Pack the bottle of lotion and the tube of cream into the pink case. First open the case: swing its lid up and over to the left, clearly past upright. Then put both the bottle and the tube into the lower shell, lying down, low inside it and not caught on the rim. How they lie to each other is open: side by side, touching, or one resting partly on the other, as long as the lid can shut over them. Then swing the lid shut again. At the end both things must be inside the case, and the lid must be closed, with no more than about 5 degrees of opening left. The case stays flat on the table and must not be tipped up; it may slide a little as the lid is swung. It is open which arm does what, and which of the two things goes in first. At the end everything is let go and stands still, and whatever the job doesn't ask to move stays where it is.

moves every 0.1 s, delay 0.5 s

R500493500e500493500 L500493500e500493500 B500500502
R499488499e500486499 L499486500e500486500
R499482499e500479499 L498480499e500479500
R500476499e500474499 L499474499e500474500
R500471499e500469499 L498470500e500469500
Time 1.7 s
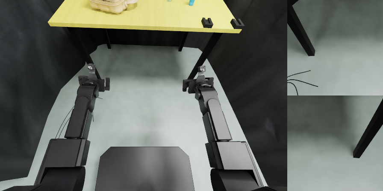C561 R571632350507553585599484501099e579609232 L437633350490553584599514503099e433608232

R500467499e500466499 L498466500e500465500
R499463499e500462499 L499463500e500462500
R499460500e499458499 L500459501e501458500
R498459501e498454499 L499458501e501454500
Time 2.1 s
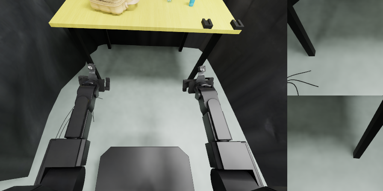C561 R571632350507553585599484501099e579609232 L438633350490553584599514503099e433609232

R499460500e498450499 L497458501e501450499
R500458501e498446499 L498457501e502446499
R501458501e498442499 L498457501e503443499
R502458502e498438499 L499457502e505439499
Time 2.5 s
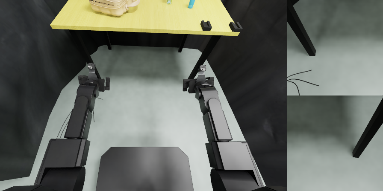C561 R571630350508553584599485501099e579609232 L438632350491554584599514502099e432609232

R501457502e496435499 L498457502e506435499
R501464502e495438499 L499463503e507439499
R501471502e494442498 L498469503e508442499
R501471501e493438497 L498468503e508438499
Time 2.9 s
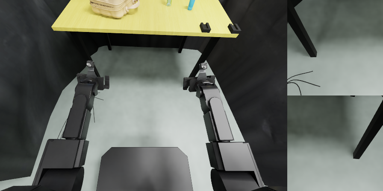C561 R570627349507554584599486501099e580609232 L438628349491554584599514502099e431608232

R502473500e493441497 L498471502e508441499
R502469500e493437497 L498466503e508437499
R502473500e493440497 L498470502e509440499
R502468501e493436497 L498466503e509436499
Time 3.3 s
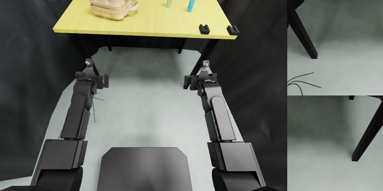C561 R570624350507553585599485501099e580609233 L438625349491553584599514502099e431608232

R502472501e493439497 L498469502e509439499
R502474501e493442497 L498471503e509442499
R502471501e493438497 L498468503e509438499
R502473500e494441497 L497471502e508441499
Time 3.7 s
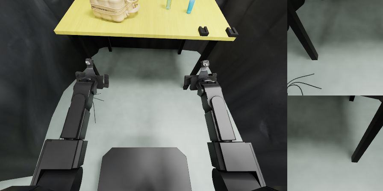C561 R570624349507553584599485501099e580609233 L438626349491554584599514502099e431608232

R502469501e493437497 L498467502e509437499
R502473500e493440497 L498470502e509440499
R502469501e493436497 L498466503e509436499
R502472500e493439497 L498469502e509439499
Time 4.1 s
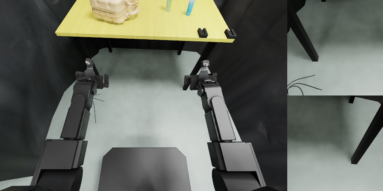C561 R570624350507553585599485501099e580609233 L438625349491553584599514502099e431608232

R502474501e493442497 L498471503e509442499
R502471501e493438497 L498468503e509438499
R502473500e494441497 L497471502e509441499
R502469501e493437497 L498466502e508437499
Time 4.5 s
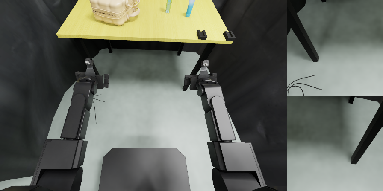C561 R570624349507553584599485501099e580609233 L438626349491554584599514502099e431608232

R502473500e493440497 L497470502e509440499
R502469501e493436497 L498466503e509436499
R502472501e493439497 L497469502e509439499
R502474501e493442497 L498472503e509442499
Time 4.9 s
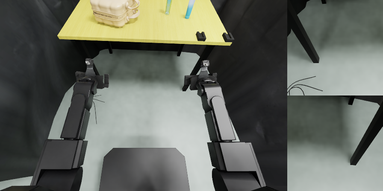C561 R570624350507553585599485501099e580609233 L438625349491553584599514502099e431608232

R502471501e494438497 L497468503e509438499
R502473500e494441497 L497471502e509441499
R502469500e493437497 L498466502e509437499
R502473500e493440497 L498470502e509440499
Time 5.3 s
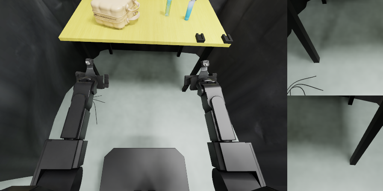C561 R570624349507553584599485501099e580609233 L438626349490554584599514502099e431608232

R502469501e493436497 L498466503e509436499
R502472500e493439497 L498469502e509439499
R502474501e494442497 L498472503e509442499
R502471501e494438497 L498468503e509438499
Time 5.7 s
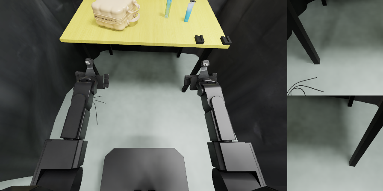C561 R570624349507553584599485501099e580609233 L438625349491554584599514502099e431608232

R502474500e493441497 L497471502e509441499
R502469500e493437497 L498466502e509437499
R502472500e494440497 L497470502e509440499
R502468501e493436497 L498466503e509436499
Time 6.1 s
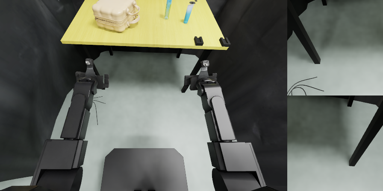C561 R570624350507553585599485501099e580609233 L438625349491553584599514502099e431608232

R502472501e493439497 L497469502e509439499
R502474501e493442497 L498472503e509442499
R502471501e493438497 L497468503e509438499
R502473500e494441497 L497471502e509441499
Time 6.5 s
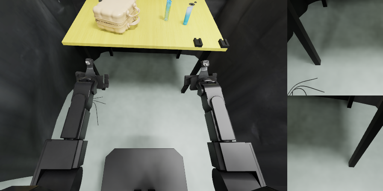C561 R570624349507553584599485501099e580609233 L438625349491554584599514502099e431608232

R502469500e493437497 L497466502e509437499
R502473500e493440497 L498470502e509440499
R502469501e493436497 L497466503e509436499
R502472500e493439497 L497469502e509439499
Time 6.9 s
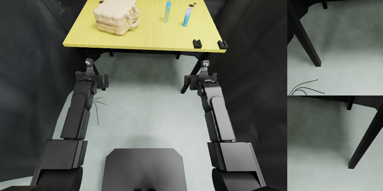C561 R570624350507553585599485501099e580609233 L438625349491553584599514502099e431608232

R502474501e494442497 L497472503e509442499
R502471501e494438497 L497468503e509438499
R502474500e493441497 L498471502e509441499
R502473500e493441497 L498470502e509441499
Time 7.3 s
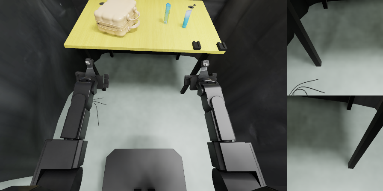C561 R570624349507553584599485501099e580609233 L438625349491554584599514502099e431608232

R503477500e493444497 L497474502e509444499
R502479500e493447497 L497477502e509447499
R502483499e494450498 L497480501e508450499
R501485499e494453497 L497483501e508453499
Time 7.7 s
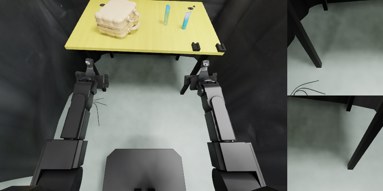C561 R570624350507553585599485501099e580609233 L438625349491553584599514502099e431608232

R501486499e494456498 L497483501e508456499
R501486499e494459498 L497483500e507459499
R501485499e494461498 L498482500e506462499
R501484499e495464498 L499482501e506464499
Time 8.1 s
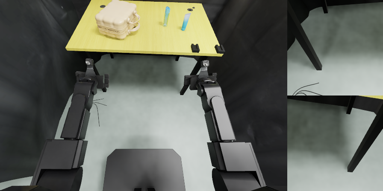C561 R570624350507552585599485501099e580609233 L438626350491552585599514502099e431608232

R501484499e495467499 L500483500e505467499
R500484499e496470499 L500483500e504470499
R499485499e496473499 L499482500e503473499
R497485499e496476499 L499484500e503475499
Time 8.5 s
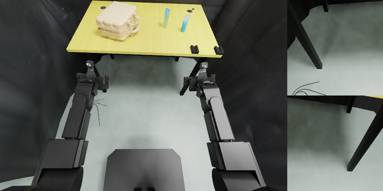C561 R570628350507552585599485502099e580609233 L437629350490553584599514503099e431608232

R498485499e496479499 L500484500e501478500
R499484499e498481499 L500484500e501481500
R500486500e499484499 L501485500e500484500
R499489500e499487499 L501488500e500487500
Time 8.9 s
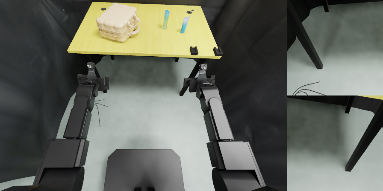C561 R571630350507552585599484501099e580609233 L437632350490553584599514503099e432609232

R499492500e499490499 L501491500e500490500
R499495500 L501494500
R499497500 L501496501
R499498500 L500498500
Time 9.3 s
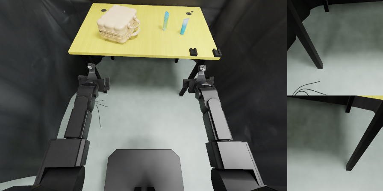C561 R571632350507553585599484501099e580609232 L437633350490553584599514503099e432609232

hold
hold
hold
hold
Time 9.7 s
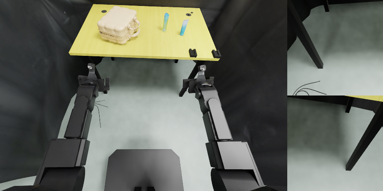C561 R571632350507553584599484501099e580609232 L437633350490554584599514503099e432609232

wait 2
R497494498501499501500 L505496496500501500500
R495488495502498502500 L509493491500502499500
R492475490504497504473 L517488481500504498460
R491464487505496505473 L522488471499506498460
R489451483507494506486 L531482462500508497460
R486442480509493507500 L536474459501509496472
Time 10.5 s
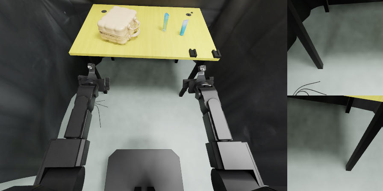C561 R571632350507553585599484502099e580609231 L437632350490553584599514503099e432609231

R490444481509494505500 L538471458501509496488
R495452484508496503500 L538471459501509496500
R499465489506497502500 L538471458501510496500
R499475492504498501500 L538471456501510496500
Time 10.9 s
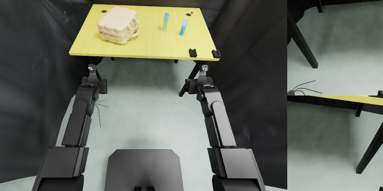C561 R564622344496550586599494508070e580609226 L445627341497554584599512496048e433609224

R503486496 L539471455501509495500
R504492499 L540470455500509495500
R505496500 L535474461500509496500
R505496500 L528476468501507496500
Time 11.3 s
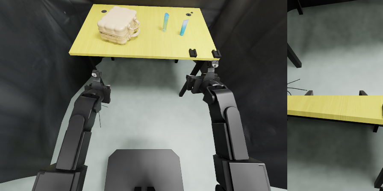C561 R559606337486542590599502515070e580609221 L459617325510554584598507483035e434609211

R505497500 L518485478500504497500
R505496500 L514489483500503498500
R504497500 L507495491
R502497500 L504498495
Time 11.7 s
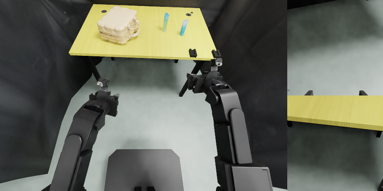C561 R558603336485541590599502516070e580609220 L473607308523553581596503471035e436607201

R501498500 L502501497
L502501497
L501501497
L501501497
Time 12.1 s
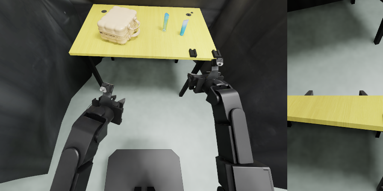C561 R559603336485540590599501515070e581609220 L478602302528552581594501467035e437606196

L501501498
hold
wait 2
B505503498
B509505497
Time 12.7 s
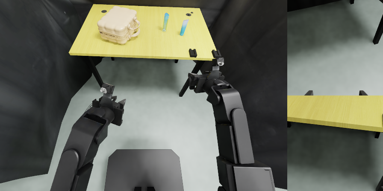C561 R560602336485540590599501516070e581609220 L479602302528552580594500467035e437606196

B513508495
B516510496
B518511495
B518511494
B518511494
B518511494
B518511494
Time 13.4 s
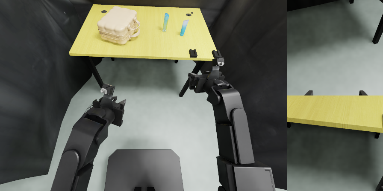C561 R560602336486540590599501516070e582609220 L479603302528552580594500467035e438606196

B518511495
B518511495
B518511494
B518511494
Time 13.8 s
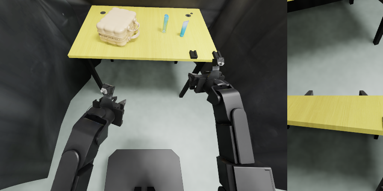C561 R560602336486540590599501516070e582609220 L479603302528552580594500467035e438606195

B518511494
B518511494
B518511495
B518511495
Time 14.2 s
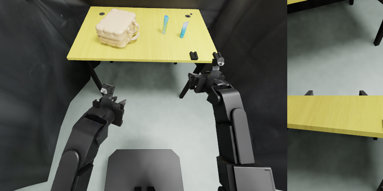C561 R560602336486540590599501516070e582609220 L479603302528552580594500467035e438606195

B518511494
B518511494
B517511494
B517511494
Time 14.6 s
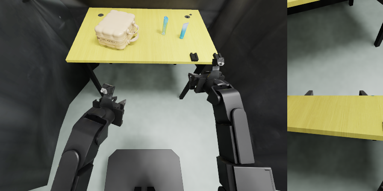C561 R560602336486540590599501516070e582609220 L479603302528552580594500467035e438606195

B517511495
B518511495
B518511495
B518511494
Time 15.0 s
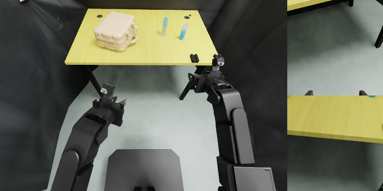C561 R560602336486540590599501516070e582609220 L479603302528552580594500467035e438606195

B518511494
B518511494
B518511494
B518511494
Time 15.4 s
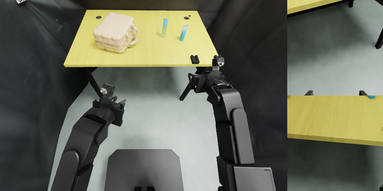C561 R560602336486540590599501516070e582609220 L479603302528552580594500467035e438606195

B518511495
B518511495
B518511495
B517511495
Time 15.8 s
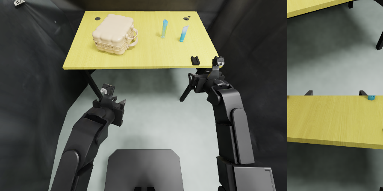C561 R560602336486540590599501516070e582609220 L479603302528552580594500467035e438606195

B517511494
B517511494
B518511494
B518511494
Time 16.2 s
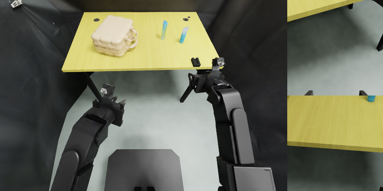C561 R560602336486540590599501516070e582609220 L479603302528552580594500467035e438606195

B518511494
B518511495
B518511495
B518511495
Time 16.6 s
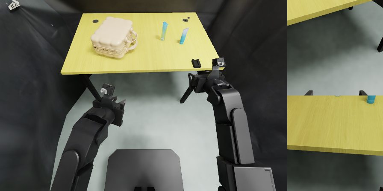C561 R560602336486540590599501516070e582609220 L479603302528552580594500467035e438606196

B518511494
B518511494
B518511494
B517511494
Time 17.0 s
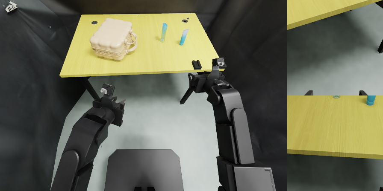C561 R560602336486540590599501516070e582609220 L479603302528552580594500467035e438606196

B517511495
B517511495
B518511494
B518511494
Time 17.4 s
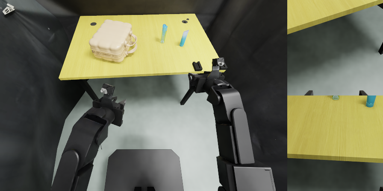C561 R560602336486540590599501516070e582609220 L479603302528552580594500467035e438606195

B518511494
B518511494
B518511495
B518511495
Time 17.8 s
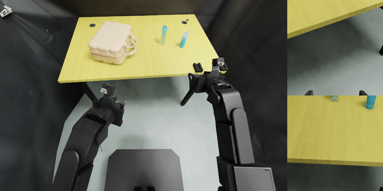C561 R560602336486540590599501516070e582609220 L479603302528552580594500467035e438606196

B518511495
B517511494
B517511494
B517511494
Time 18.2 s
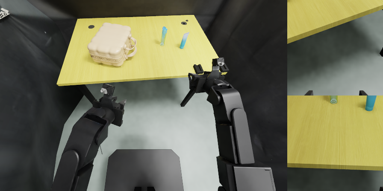C561 R560602336486540590599501516070e582609220 L479603302528552580594500467035e438606195

B517511494
B518511494
B518511494
B518511495
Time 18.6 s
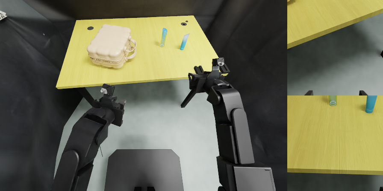C561 R560602336486540590599501516070e582609220 L479603302528552580594500467035e438606195

B518511495
B518511495
B518511495
B518511494
